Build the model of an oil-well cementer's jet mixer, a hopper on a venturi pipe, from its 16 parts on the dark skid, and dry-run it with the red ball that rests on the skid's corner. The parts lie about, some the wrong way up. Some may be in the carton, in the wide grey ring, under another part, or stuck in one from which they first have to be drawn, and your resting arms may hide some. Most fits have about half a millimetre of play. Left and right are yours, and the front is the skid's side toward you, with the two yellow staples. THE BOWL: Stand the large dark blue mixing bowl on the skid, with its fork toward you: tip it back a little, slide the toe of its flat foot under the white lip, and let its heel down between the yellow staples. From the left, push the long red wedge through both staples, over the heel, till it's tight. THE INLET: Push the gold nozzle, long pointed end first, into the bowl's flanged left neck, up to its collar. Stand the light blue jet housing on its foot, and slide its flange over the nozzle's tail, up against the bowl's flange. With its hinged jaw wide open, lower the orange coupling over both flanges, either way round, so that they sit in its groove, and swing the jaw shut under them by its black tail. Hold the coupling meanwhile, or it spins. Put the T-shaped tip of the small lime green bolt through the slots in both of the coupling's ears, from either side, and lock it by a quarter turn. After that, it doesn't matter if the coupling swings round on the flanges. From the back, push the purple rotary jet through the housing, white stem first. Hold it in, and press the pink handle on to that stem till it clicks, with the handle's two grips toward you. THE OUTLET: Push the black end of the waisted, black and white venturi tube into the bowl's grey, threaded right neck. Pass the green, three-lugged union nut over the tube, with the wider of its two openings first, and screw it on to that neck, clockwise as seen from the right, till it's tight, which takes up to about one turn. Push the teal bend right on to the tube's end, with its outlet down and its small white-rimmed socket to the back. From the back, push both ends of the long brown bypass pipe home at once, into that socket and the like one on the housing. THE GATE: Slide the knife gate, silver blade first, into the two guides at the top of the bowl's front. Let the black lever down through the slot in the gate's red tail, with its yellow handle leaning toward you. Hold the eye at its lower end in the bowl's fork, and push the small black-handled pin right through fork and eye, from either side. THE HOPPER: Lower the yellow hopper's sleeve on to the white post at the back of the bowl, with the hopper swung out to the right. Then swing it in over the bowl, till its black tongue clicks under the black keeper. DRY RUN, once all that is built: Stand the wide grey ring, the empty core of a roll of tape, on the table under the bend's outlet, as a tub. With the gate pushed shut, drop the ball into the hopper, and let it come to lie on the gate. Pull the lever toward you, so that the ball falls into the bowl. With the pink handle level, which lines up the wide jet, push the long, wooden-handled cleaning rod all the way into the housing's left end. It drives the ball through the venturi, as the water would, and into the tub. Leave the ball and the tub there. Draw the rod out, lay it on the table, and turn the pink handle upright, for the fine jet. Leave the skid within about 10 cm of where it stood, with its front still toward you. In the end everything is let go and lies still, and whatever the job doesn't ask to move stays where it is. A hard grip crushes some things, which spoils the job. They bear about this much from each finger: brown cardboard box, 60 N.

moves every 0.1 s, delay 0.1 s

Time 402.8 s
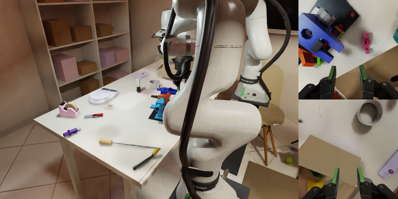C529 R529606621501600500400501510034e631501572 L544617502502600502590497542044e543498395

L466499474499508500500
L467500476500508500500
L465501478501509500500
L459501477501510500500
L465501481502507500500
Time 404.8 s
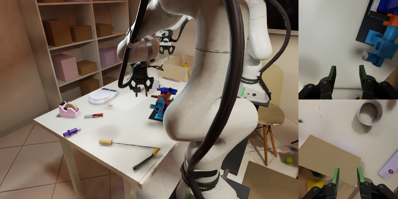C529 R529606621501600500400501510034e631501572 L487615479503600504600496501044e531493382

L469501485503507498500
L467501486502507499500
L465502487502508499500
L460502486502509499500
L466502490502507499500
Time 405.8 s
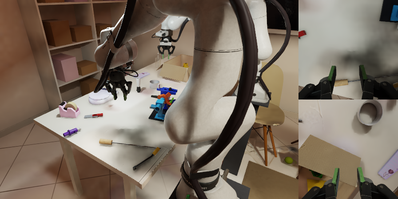C529 R529606621501600500400501510034e631501572 L459614466505599509597498478044e525494381

L462505489500509499500
L457505487500510498500
L465505489500507498500
L463505489500507498500
L462505489500508498500
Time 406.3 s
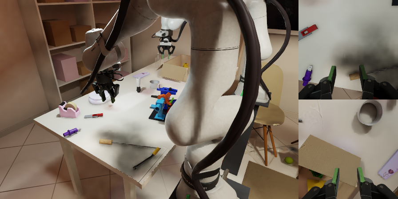C529 R529606621501600500400501510034e631501572 L445614461505599511595499467044e521495384

L457505488500510498500
L464505490500508498500
L463506489500508498500
L461506489500508498500
L456506487500509498500
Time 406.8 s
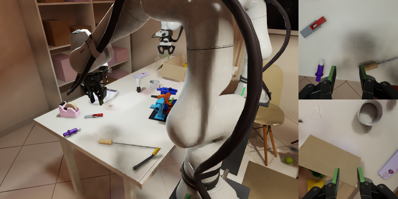C529 R529606621501600500400501510034e631501572 L432614456505599512590500457044e516498387

L463506490500507498500
L462507490500508498500
L461509490501509497500
L456510488501509497500
L463510490500507497500
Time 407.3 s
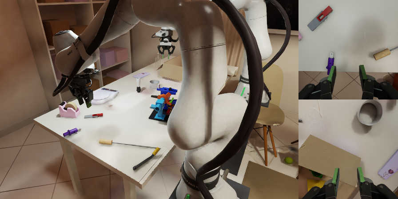C529 R529606621501600500400501510034e631501572 L419614451506599513586501448044e511501390

L463517491500507498500
L464523492500507498500
L462529492501507498500
L469526494501505497500
L472532495501504497500
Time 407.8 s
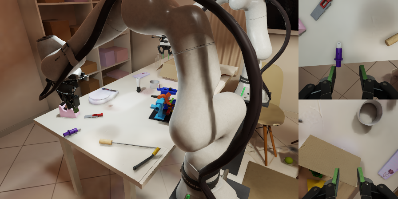C529 R529606621501600500400501510034e631501572 L405619445507599513580503440044e502508393

L474537496501504497500
L475541497501504497500
L478536498501503498500
L480534498
L482530500
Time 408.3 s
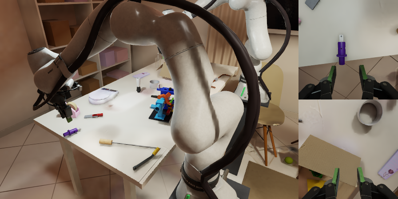C529 R529606621501600500400501510034e631501572 L397629442509599513577502436044e494515396

L483528500
L484525501501501499500
L486523501
L487520501
L489518501
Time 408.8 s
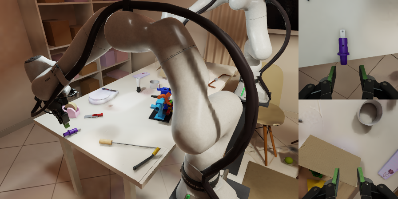C529 R529606621501600500400501510034e631501572 L393637441509599512576501435044e489521398

L490516501
L490516501
L491516501
L492514502
L493512502
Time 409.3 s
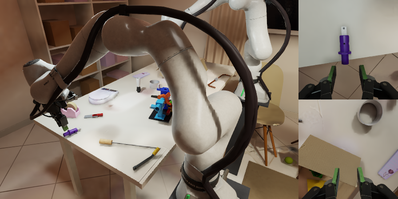C529 R529606621501600500400501510034e631501572 L391641440510599512575501434044e487524399

L494509503
L495508503
L495508502
L496507501
L497505500
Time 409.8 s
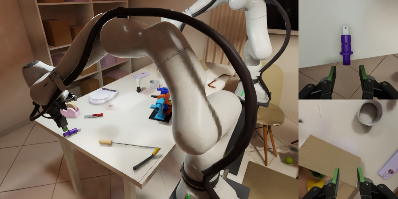C529 R529606621501600500400501510034e631501572 L390642441510599513576501435044e486525399

L498503501
hold
hold
hold
hold
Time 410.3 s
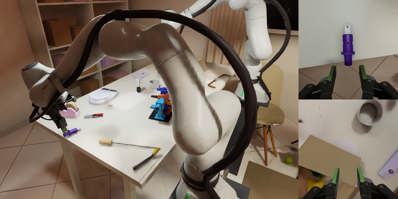C529 R529606621501600500400501510034e631501572 L389644441510599514576501435044e485527399

L501499499
L501499499
L501499499
L501499499
L501499499
L501499499
L501499499
L501499499
L501499499
L501499499
L501499499
L501499499
L501499499
L501499499
L503513500
L504525501
L504526501499500500500
L503530504
L502530505
L501523506
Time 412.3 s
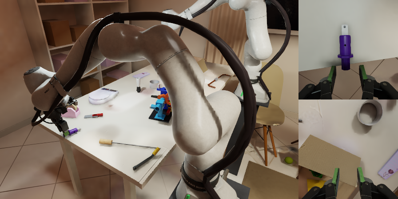C529 R529606621501600500400501510034e631501572 L390649441511599512576500435044e484528400

L500516505
L499509504
L498505504
L498504504
L498504504501501501460
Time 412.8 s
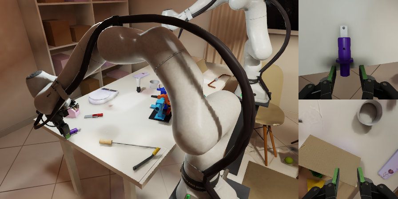C529 R529606621501600500400501510034e631501572 L391653441511599512576500435044e483530401

L499505504501501501460
L499504503500501501460
L499504502500501500469
L499502501500500500479
L499501500500500500481
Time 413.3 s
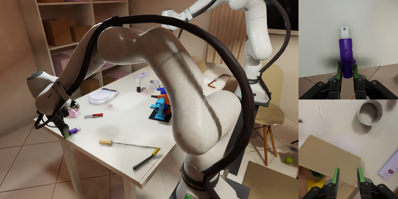C529 R529606621501600500400501510034e631501572 L391654442510599513576501435018e483531401

L499501500500500500481
L499501500500500500481
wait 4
L500498500
L500494500
L500483500
L500471500
L501472499
L503475497
L506481495
L507486494
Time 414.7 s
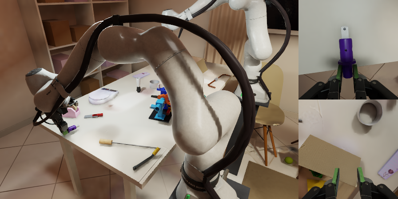C529 R529606621501600500400501510034e631501572 L388650444508599514575503434018e483530401

L508488494498500498490
L508488494498500498490
L507488494
L505491495
L505495495
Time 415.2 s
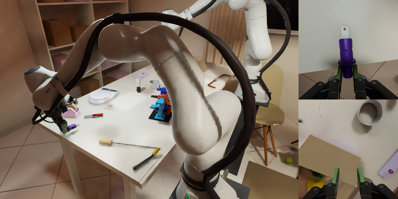C529 R529606621501600500400501510034e631501572 L389648443510599514575502434018e484529400

L504499496
L503502497
L502502499
hold
hold
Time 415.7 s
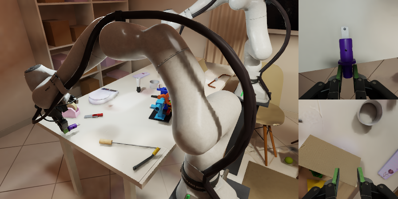C529 R529606621501600500400501510034e631501572 L391646442511599512575500434018e485527400

L498500501
L497500501
L497500501
L497500500
L498500500
L498500500
hold
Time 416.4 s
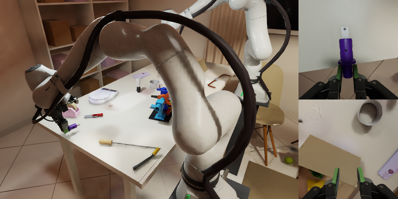C529 R529606621501600500400501510034e631500572 L391646442510599512575500434018e485527400

hold
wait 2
R504505486501498501504
R508510473502495501500
R513514460503493501500
R513509466502494501500
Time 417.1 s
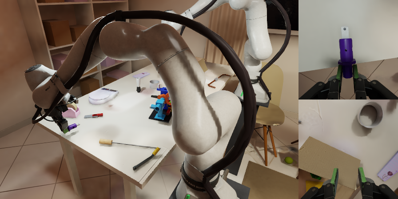C529 R529608617500600501400500507038e632500571 L390646442510599512575501434018e485527400

R515508464503495501500
R517508464503494502500
R518510460503493502500
R516508468503495501500
R516508466503495501500
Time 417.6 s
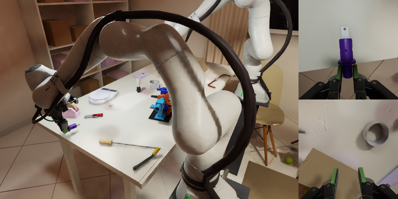C529 R532613603498600503400498498038e637497567 L390646442510599512575501434018e485527400

R516509465503495501500
R517511460503494501500
R515508469503495501500
R515508468503495501500
R516508467503494502500
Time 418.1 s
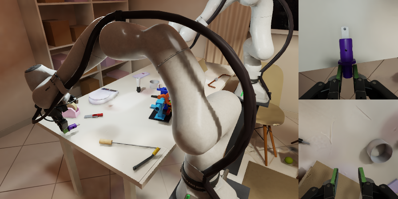C529 R536618590497600506401497490038e641495565 L390646442510599512576501434018e485527400

R517511462504494502500
R514508470503495501500
R514508468503495501500
R514509467503495501500
R515511462503494501500
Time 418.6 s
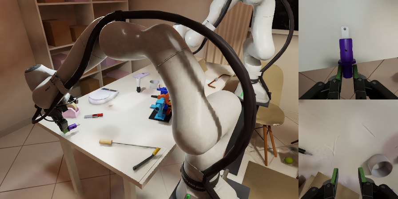C529 R540622578495599509402497482038e643494562 L390646442510599512576501434018e485527400

R513508470503496501500
R513508469503495501500
R513509468503495501500
R515511463503494501500
R512508471503495501500
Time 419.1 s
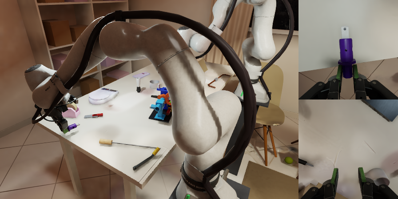C529 R544626566493599511403497475038e644494560 L390646442510599512576501434018e485527400

R512508470503495501500
R512509468503495501500
R513511463504494501500
R511508471503496501500
R511510470503495501500
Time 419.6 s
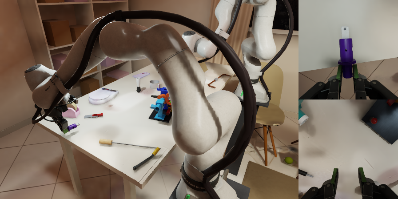C529 R549631551492599515406497466038e645494557 L390646442510599512576501434018e485527400

R510512469503495501500
R511514464504494501500
R508513471503496501500
R508515469503495500500
R507516467503495500500
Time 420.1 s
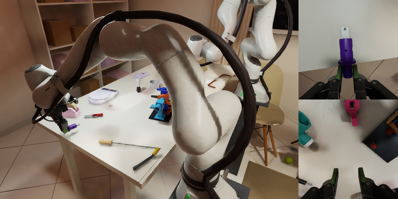C529 R554634538489598517409497458038e644494554 L390646442510599512576501434018e485527400

R508517465504494500500
R506515471503496500500
R504514474503496500500
R501512478503497500500
R499511480503497501500
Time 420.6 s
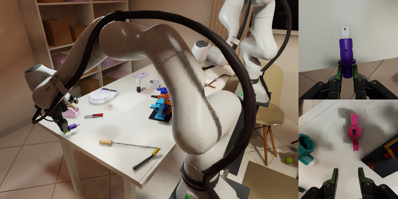C529 R558639527488597519413499451038e642495551 L390646442510599513575501434018e485527400

R498510482502498501500
R497509485
R496508487502499500500
R495507489
R495507490502499500500
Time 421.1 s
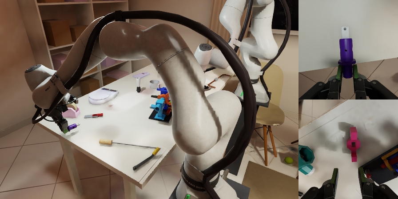C529 R560641521487597520414499448038e641496549 L390646442510599513576501434018e485527400

R496507490
R496507491502499500500
R495506493
R495505496
R494504498
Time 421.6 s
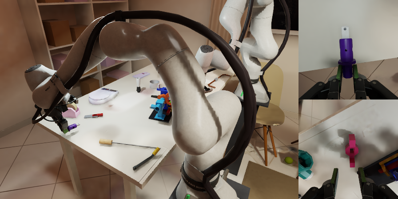C529 R561642518486597520416499447038e640496547 L390646442510599513576501434018e485527400

R494503499
R494503499
R494503499
R495503500
R496503500
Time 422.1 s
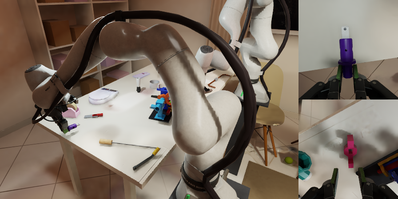C529 R560642517486597521415499447038e639497547 L390646442510599513576501434018e485527400

R498501502
R499500503
R500499503
R501498503
R501498502
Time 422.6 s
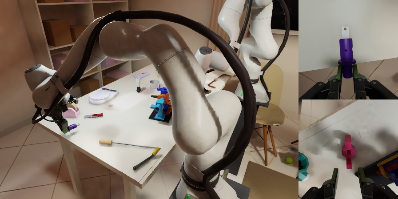C529 R559643517486597522415500447038e638498546 L390646442510599513575501434018e485527400

R501498501
R501498501
hold
hold
hold
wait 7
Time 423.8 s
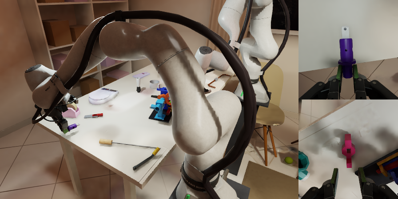C529 R559643517486597522415500447038e638497546 L390646442510599513575501434018e485527400

R502501500
R502501500
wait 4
R497510501
R493520503
R492528505
R491536504
R491536501
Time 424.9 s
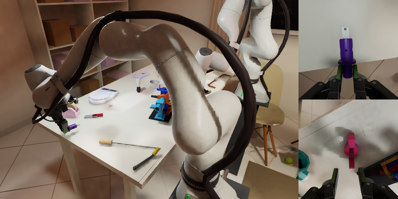C529 R559646520486596523415501447038e636498546 L390646442510599513575501434018e485527400

R490533498
R489524496
R489516494
R490511493
R491509493
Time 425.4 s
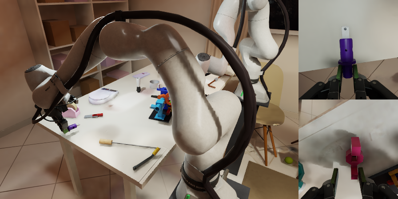C529 R559653522487596523415502447038e631501545 L390646442510599513575501434018e485527400

R491508493497500501463
R492509494497500501463
R493508496498500500465
R495507498499500500474
R497504499500500500483
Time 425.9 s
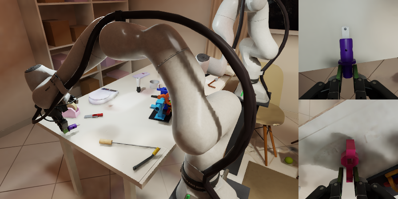C529 R557654520487597522415500447015e630502544 L390646442510599513575501434018e485527400

R499502499500500500488
R500502500500500500488
R501502500500500499488
R501502500
R501502500
R501502500
R502502500
R502499500
R502495500
R502484500
R502472500
R503473500
R505475502
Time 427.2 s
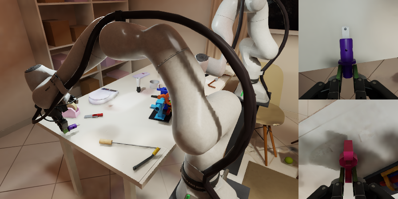C529 R555653519486597521415499447013e629503544 L390646442510599513575501434018e485527400

R507481504
R509485505
R510488506
R509489505
R507491504
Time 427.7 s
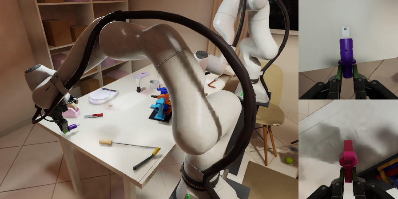C529 R555649519486597521415500447013e632501545 L390646442510599513575501434018e485527400

R505495502
R503498501
hold
R500502500
R498502499
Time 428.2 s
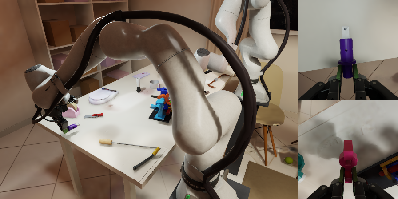C529 R557647520487597522416501446013e634499546 L390646442510599513575501434018e485527400

R498502499
R498502499
R498502499
R498502499
R498502499
R498502499
R498502499
R498502499
R498502499
R498502499
R498501499
R498501499
R498501499
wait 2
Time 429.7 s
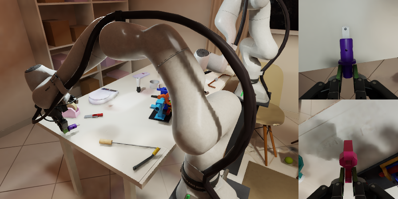C529 R557647520487597522416501447013e634499546 L390646442510599513575501434018e485527400

hold
hold
R501495493500503505490 L513498507500505500490
R501490487501506509490 L526497514500509500490
R503486482502507513490 L539495520499513500490
R504486485502506511490 L536494515499511500490
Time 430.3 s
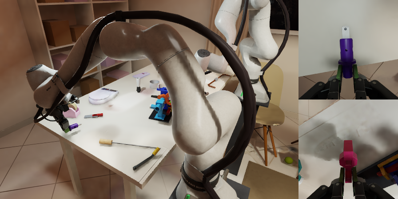C529 R556647518484596522414497450013e634500546 L392647445511599513572501431018e486527400

R504483485503506512490 L541490514499512500490
R504480486503507513490 L545488512499513500490
R504477486504509515490 L550487512498515500490
R505480492504507512490 L542488508499512500490
R505478492505507512490 L544488508499512500490
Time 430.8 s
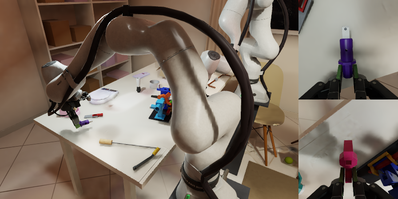C529 R557644510473593525411486457013e637499543 L404646453513599510560500420018e491523403

R504477492505508513490 L546488508499513500490
R503476489506509515490 L550488510499515499490
R502479492505507513490 L542490507499512500490
R501478490505507513490 L543489508499512500490
R501477490505508514490 L544489508499514500490
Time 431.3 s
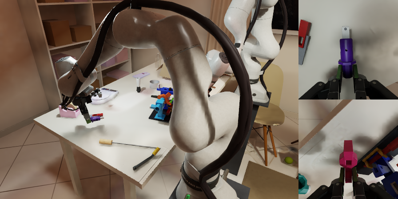C529 R559639504464588531410475465013e640498540 L417644460515599507547499412018e497519404

R501475487505509516490 L549489510499516499490
R501478489504507513490 L540490506499512500490
R501479487504507514490 L542490506499512499490
R500479487504507515490 L544490507499513499490
R499478485505508517490 L549489509499515499490
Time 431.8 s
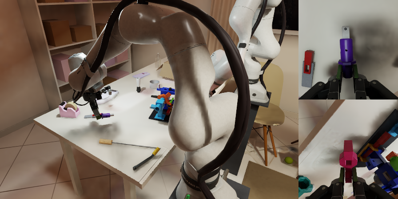C529 R559635499456582537411464472013e643498537 L429642467516599504533499405018e501515404

R499482487504506514490 L540490505499512499490
R497485485504506514490 L542489506499512499490
R494488484503506515490 L543489506499514499490
R493489481504507517490 L548489508499516498490
R494491484503506514490 L540490503499512499490
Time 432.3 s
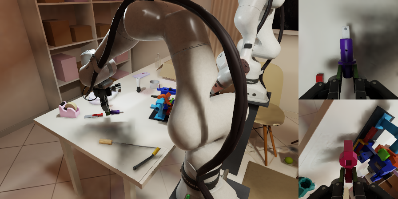C529 R560630493447573543415451479013e644499533 L442640475518598502517499401018e506513405

R493493481503506515490 L542490503499512498490
R490493480503506516490 L544489503499513498490
R489493477503506518490 L548489506499515498490
R491494482502504515490 L540490502498512498490
R489494481502504515490 L541489503498513498490
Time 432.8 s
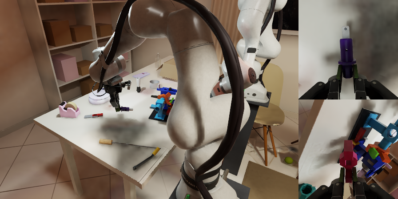C529 R558629486440564548423439484013e642502527 L455638482519598501501500400018e510511405

R487493481502505517490 L543489503498514497490
R485492479502506519490 L547489506498516497490
R488493482502504516490 L538490502498512498490
R485495482502504516490 L539490503498513498490
R481494484501504517490 L540489504498514498490
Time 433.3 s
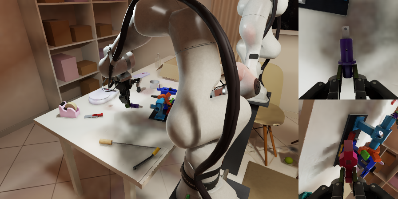C529 R555629480434554552432427489013e639508519 L468637488521598498485501401018e513510406

R477492484501504519490 L545488507498516497490
R481492487501503516490 L535489504498512498490
R477493490501504519490 L537490503498511498490
R471493492501504523490 L539490501498512498490
R475493494501503520490 L532491497498509499490
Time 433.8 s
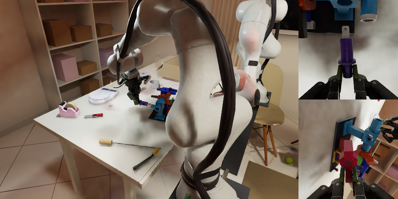C529 R549629476428543555445417493013e637514513 L481635494523597495471502404018e517509407

R473496501501503522490 L530492491498506499490
R472497507500502525490 L527493485498504500490
R471496513500502527490 L521494482498502500490
R473497514500501526490 L515495482
R477496512500501524490 L510495484
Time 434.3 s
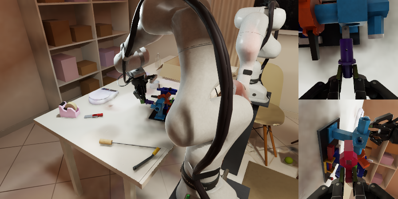C529 R540631480422526558466406496013e634522506 L490634496524597494465503406018e519508407

R484493505500500518490 L509495485
R486491502500500516490 L509496485
R488489500500499514490 L509496485
R488488500501499514490 L509497485e501492490
R489489501501499513490 L509498487e500494492
